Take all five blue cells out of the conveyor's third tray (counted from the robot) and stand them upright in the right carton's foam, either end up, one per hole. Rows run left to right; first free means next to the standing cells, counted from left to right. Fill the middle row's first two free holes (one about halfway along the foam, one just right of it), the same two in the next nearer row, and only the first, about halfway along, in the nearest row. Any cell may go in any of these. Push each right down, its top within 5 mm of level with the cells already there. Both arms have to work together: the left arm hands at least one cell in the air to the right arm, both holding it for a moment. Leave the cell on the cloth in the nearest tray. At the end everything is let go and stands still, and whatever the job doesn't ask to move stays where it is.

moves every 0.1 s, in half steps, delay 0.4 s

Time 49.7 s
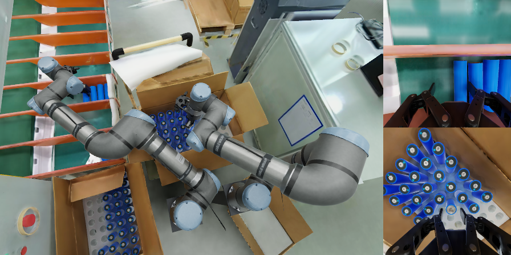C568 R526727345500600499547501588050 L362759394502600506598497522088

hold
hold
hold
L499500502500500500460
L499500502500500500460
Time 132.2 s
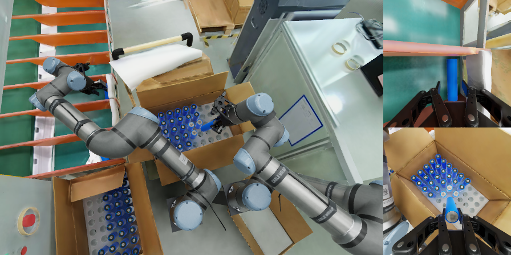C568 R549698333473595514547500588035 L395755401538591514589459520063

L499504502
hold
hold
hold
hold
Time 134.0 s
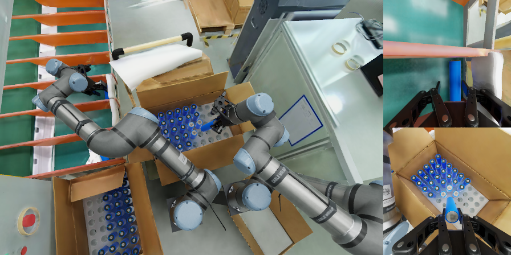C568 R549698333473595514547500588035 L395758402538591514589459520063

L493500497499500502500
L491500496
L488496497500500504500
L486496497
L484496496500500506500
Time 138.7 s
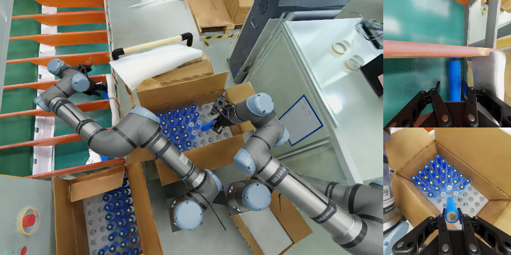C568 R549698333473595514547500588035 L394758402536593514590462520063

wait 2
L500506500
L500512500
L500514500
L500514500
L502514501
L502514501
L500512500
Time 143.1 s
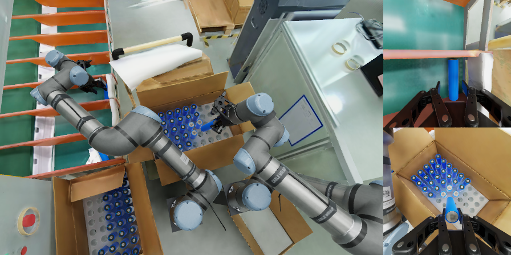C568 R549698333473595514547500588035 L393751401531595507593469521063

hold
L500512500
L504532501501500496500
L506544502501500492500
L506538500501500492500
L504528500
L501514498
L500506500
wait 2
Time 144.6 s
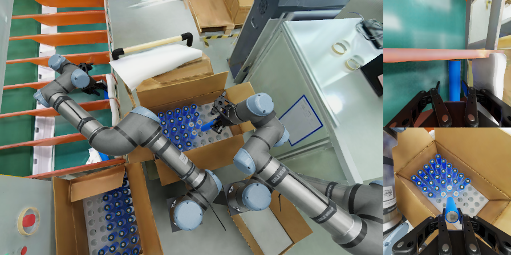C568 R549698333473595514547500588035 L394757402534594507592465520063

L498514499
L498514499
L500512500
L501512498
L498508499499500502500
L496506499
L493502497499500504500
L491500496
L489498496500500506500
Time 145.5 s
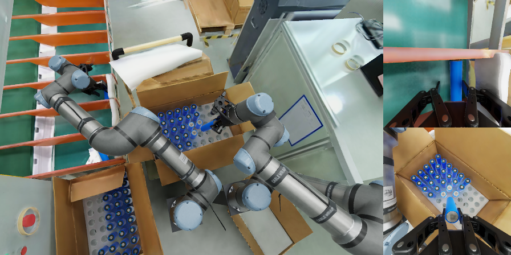C568 R549698333473595514547500588035 L394759402534594507592465520063

L486496497500500506500
L484496496499500508500
L485496494498500506500
L485496494497500507500
L485498494498500506500
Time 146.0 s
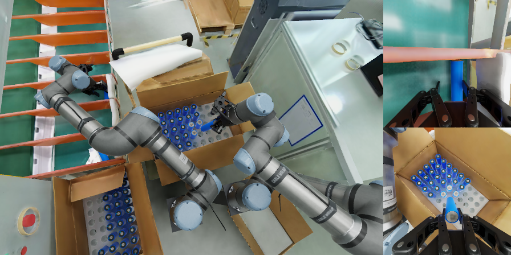C568 R549698333473595514547500588035 L393759402533594507592467520063

L483498493497500507500
L483498495497500507500
L483498495499500508500
L483498495499500508500
L483498495499500508500
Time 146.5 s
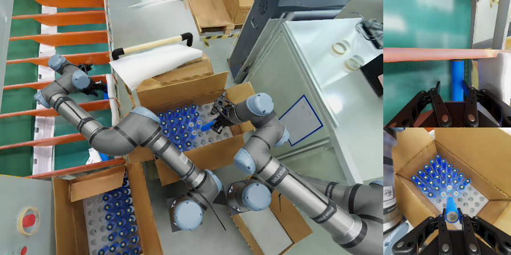C568 R549698333473595514547500588035 L391758401530595507593470520063

L483500495497500507500
L483500493498500506500
L483500493498500506500
L489496496
L491488496
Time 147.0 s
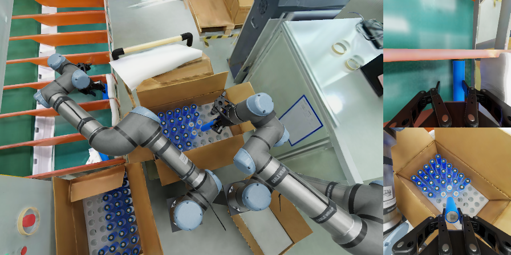C568 R549698333473595514547500588035 L388757401526596506594473520063

L506482500500500500500
L517476505501500496500
L527472507501500492500
L537468510502500490500
L541468510503500488500
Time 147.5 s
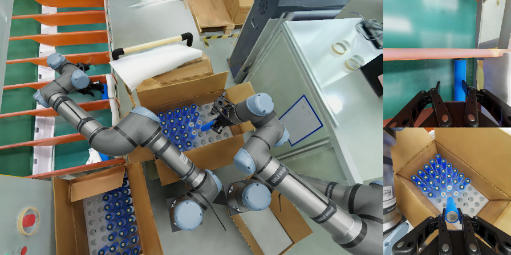C568 R549698333473595514547500588035 L387757400524597505595475521063

L535470510504500491500
L525478508503500493500
L517484507
L511490504
L507492503
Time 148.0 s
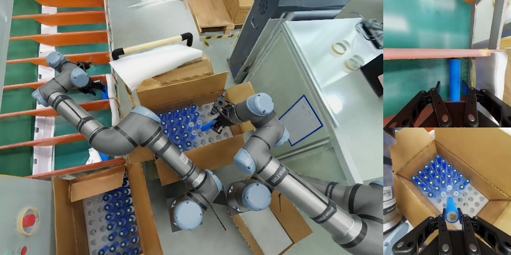C568 R549698333473595514547500588035 L391754401529596506593471521063

L503492503
L504494501
L501494503
L501494503
L501494503
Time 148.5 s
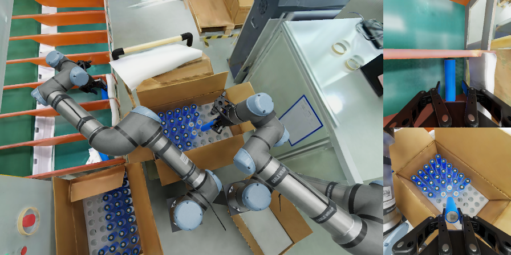C568 R549698333473595514547500588035 L393752401531595507593468521063

L501494503
L502496501
hold
hold
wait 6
R497524501
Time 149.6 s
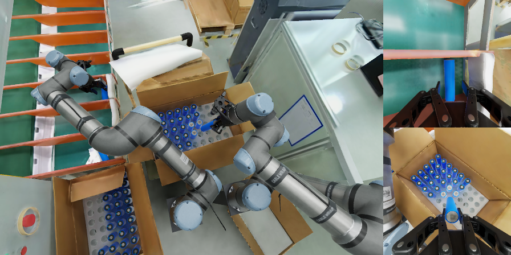C568 R549698333473595514547500588035 L393752401531595507593469520063

R496576505
R497626503
R500640500497498501490
R503612499
R503576497
R503542499
R503522499
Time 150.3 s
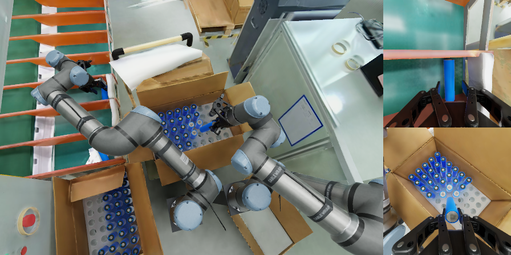C568 R548707334473595514547500588035 L393751401531595507593469520063

R501510498
R500506500
hold
hold
hold
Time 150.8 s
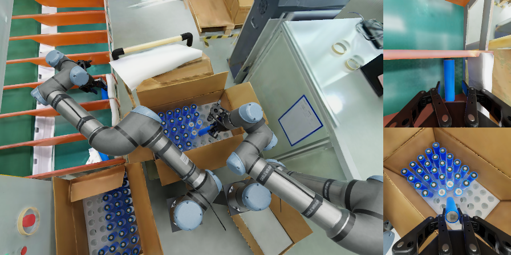C568 R549716333472595513547501589035 L393751401531595507593469520063

R501510498 L500504500
R501518498 L500508500
R501522498 L500518500
R500522500 L500528500
R501516498 L500538500
R503512497 L500544500
R503506497501500498490 L500546500
R503504499500500496490 L500546500
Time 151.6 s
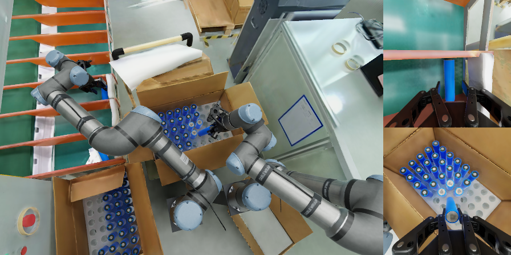C568 R549718333472595513546502589035 L393752401530595507593469520063

L501536498
R495502502497500492490 L503526499
R490502504494500487490 L503516499
R484502509491500484490 L503510499
R481502510490500481490 L500508500
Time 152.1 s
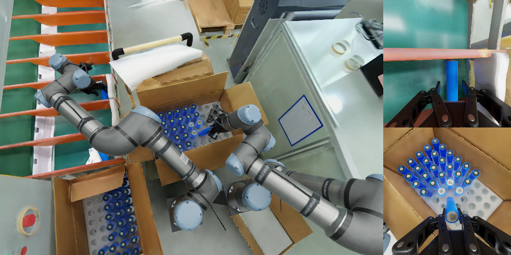C568 R549720333473595513546501589035 L393758401530595507593469520063

R480502512488500480490 L500506500
R481500510490500481490 L500504500
R481502510491500484490
R484502509491500484490
R484502509493500486490
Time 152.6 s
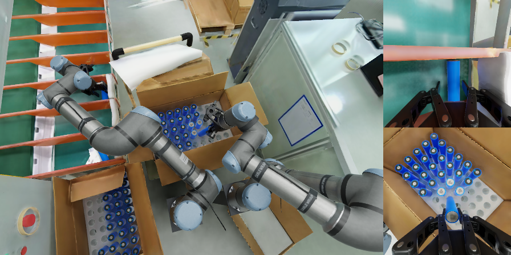C568 R547720334480597509547501589035 L393760401531595507593469520063

R486502507493500486490
R486502507494500487490
R489502506496500490490
R490502504495500491490
R491502505497500492490
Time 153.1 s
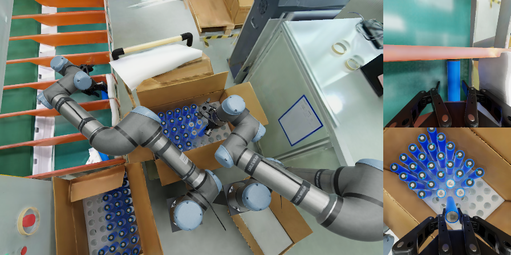C568 R545721335488599505547501588035 L393760401531595507593469520063

R492502503497500492490
R492504503498500495490
R494504504498500495490
R494504504498500495490
R494504504
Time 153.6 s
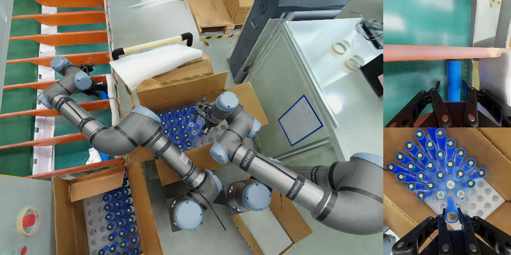C568 R543722336493600502547501588035 L393760401531595507593469520063

R494504504498500495490
R494504504498500495490
R495504502498500495490
R495504502498500495490
R493504501498500495490
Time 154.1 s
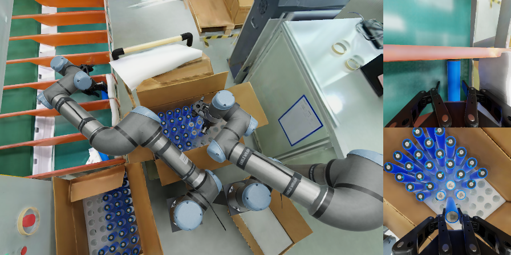C568 R542722337496600501547501588035 L393760401531595507593469520063

R495502502
R495502502
R497500503
hold
hold
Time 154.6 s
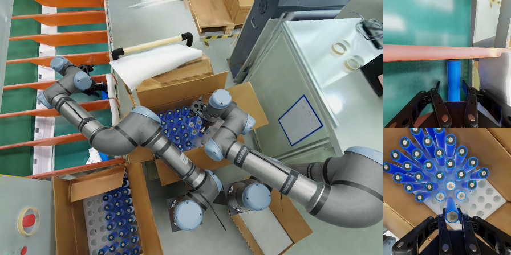C568 R542723337498600499547501588035 L393760401531595507593469520063

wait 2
R497528501
R497582501
R498610499
R501600498
R503572497
R503542497
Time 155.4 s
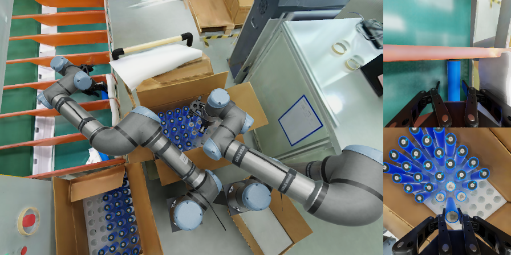C568 R541725337499600499547501588035 L393760401531595507593469520063

R503522497
R503512499
R501506498
R501504498
hold
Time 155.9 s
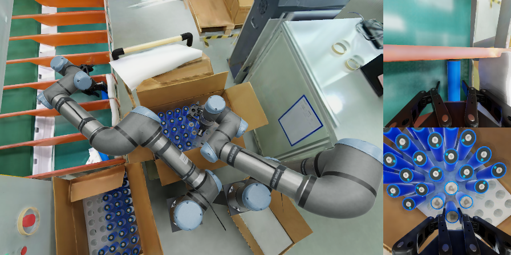C568 R541737337499600499547501588035 L393760401531595507593469520063

R501500498498500499515
R501498498498500499515
R501486498498500499515
R501474498498500499515
R500462500500500500512
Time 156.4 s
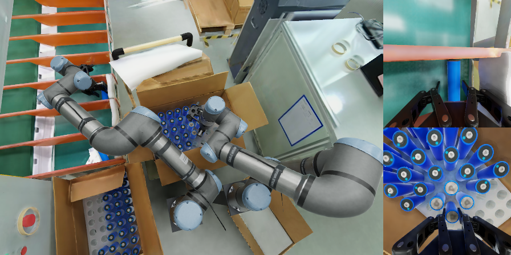C568 R541737337499600499547501588035 L393760401531595507593469520063

R500454500
R500450500
R500448500
R500446500
R499450502
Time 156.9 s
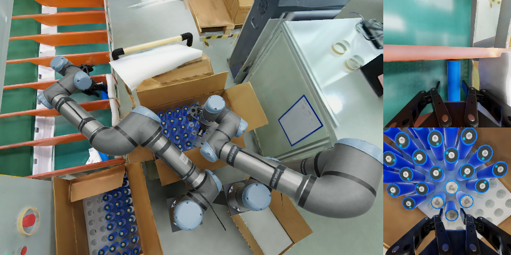C568 R541735337500600499547501588050 L393760401531595507593469520063

R499462502
R499474502
R500484500
R500490500
R500494500
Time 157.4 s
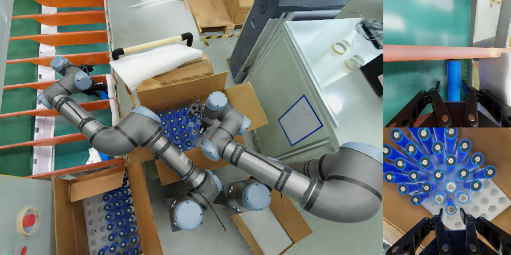C568 R541728337500600499547501588050 L393760401531595507593469520063

hold
hold
hold
hold
L500500500500500500460
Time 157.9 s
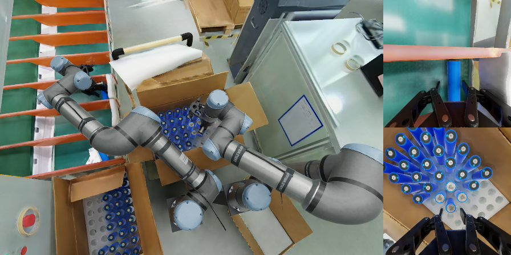C568 R541726337499600499547501588050 L393760401531595507593469520063

L500500500500500500460
L500500500500500500460
hold
L500500500500500500460
L500500500500500500465
L500500500500500500465
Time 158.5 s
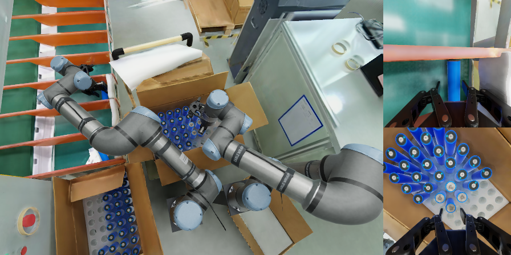C568 R541726337499600499547501588050 L393760401531595507593469520048

L500500500500500500465
L497440501499500508490
L496326499496500522490
L500266496493500527490
L499286497495500524490
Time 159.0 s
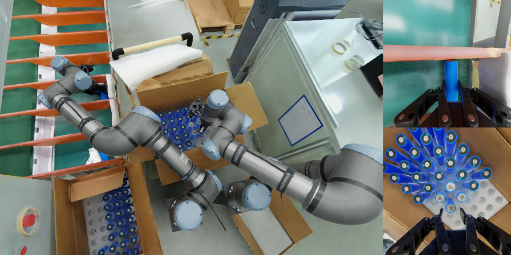C568 R541726337499600499547501588050 L393760401531595507593469520035

L501344496497500518490
L501408496498500510490
L501452498
L500474500
L500484500
L499488502
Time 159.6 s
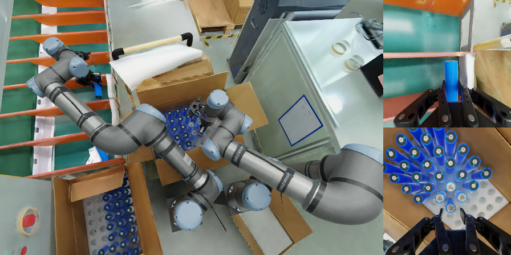C568 R541726337499600499547501588050 L393734401520598504596479521035

L499490502
L501492503
L501492503
L502494501
L500494500
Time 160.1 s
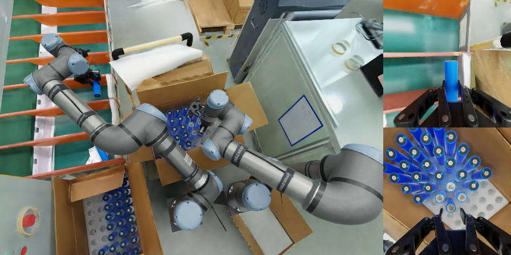C568 R541726337499600499547501588050 L393732401519598504596480521035

L500494500
L500494500
L500494500
L500494500
L499496502
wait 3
R497496501
R489482506497500503500
R477462515491500505500
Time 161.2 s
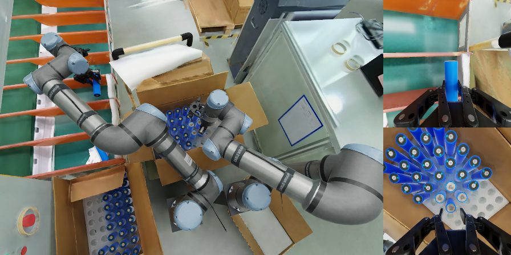C568 R541726337499600499547501588050 L393731401519598504596481521035

R462434526486500509500
R450406538481498516500
R439378551477498521500
R432352561473498526500
R431328571470498531500
R434306579471498536500
R439288588471498540500
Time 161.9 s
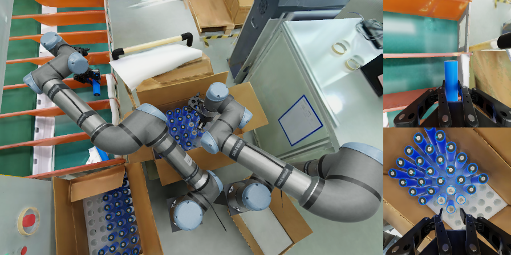C568 R536717340495600492546509588050 L393730401519598504596481521035

R448274591471500545500
R458264593474500548500
R471260594476502551500
R483260590479502552500
R496266587484504552500
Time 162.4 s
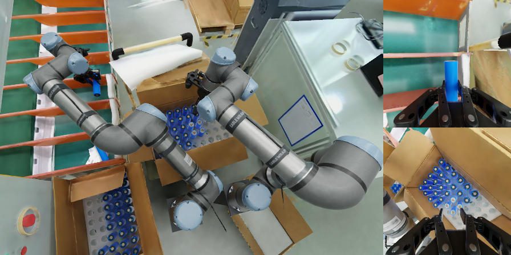C568 R526690352478595477542530586050 L393731401519598504596481521035

R507278580486504551500
R515294571491506548500
R519316559493506545500
R521342549495506539500
R521372539498506532500
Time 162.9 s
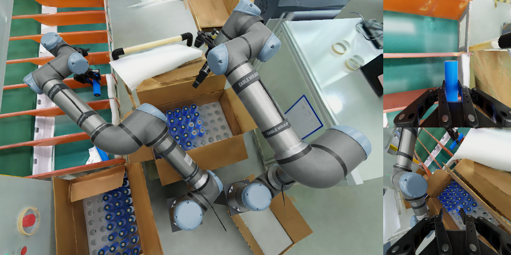C568 R523655365455583467532550581050 L393731401519598504596481521035

R517408528499504523500
R512440518500502515500
R506466511501502509500
R504482506
R501492503
